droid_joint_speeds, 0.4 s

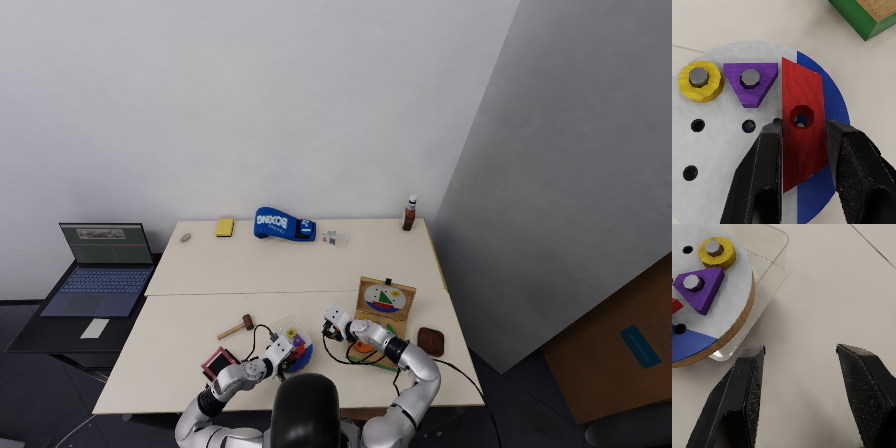R joints -74 -58 68 -4 75 34 12, 340 -28 107, 38 66 -65, 86 -51 -1, 41. L joints -26 55 -9 -42 -80 71 12, 251 80 107, 49 -55 -68, -74 -67 0, 23. Camera -62 -44 1023, 69 -2 -73, -3 -100 0

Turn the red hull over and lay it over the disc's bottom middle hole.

[0.00, 0.00, 0.00, 0.00, 0.00, 0.00, 0.00, 0.49, 0.08, 0.02, -0.09, 0.04, 0.30, -0.09, -0.27, 1.00]
